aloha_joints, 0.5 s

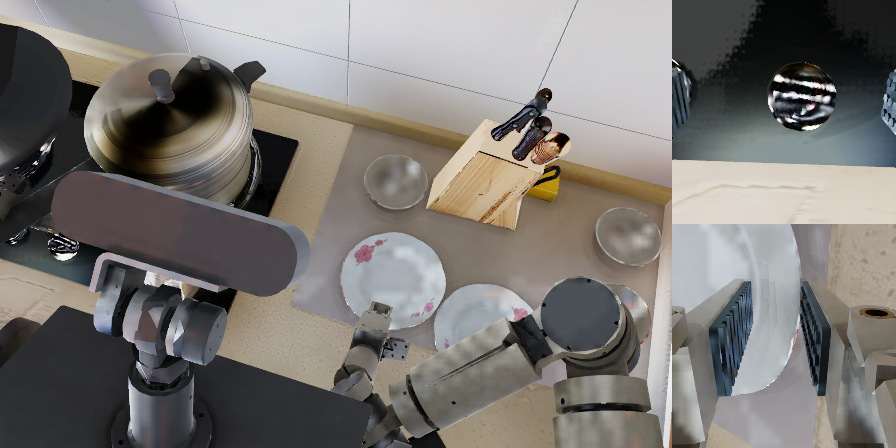R joints -150 -106 -29 113 54 -87 48, 336 -113 45, 56 0 -83, -83 0 -56, 21. L joints -13 32 -18 -117 109 -88 121, 320 447 83, 28 -1 -96, 3 -100 2, 76. Camera 17 -146 999, 43 14 -89, 30 -95 0
[-0.218, 0.562, -0.310, -2.036, 1.900, -1.532, 2.118, 1.00, -2.613, -1.845, -0.506, 1.967, 0.948, -1.510, 0.832, 0.28]

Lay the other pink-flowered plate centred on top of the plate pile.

[-0.218, 0.562, -0.310, -2.036, 1.900, -1.532, 2.118, 1.00, -2.596, -1.859, -0.515, 1.989, 0.960, -1.507, 0.865, 0.27]
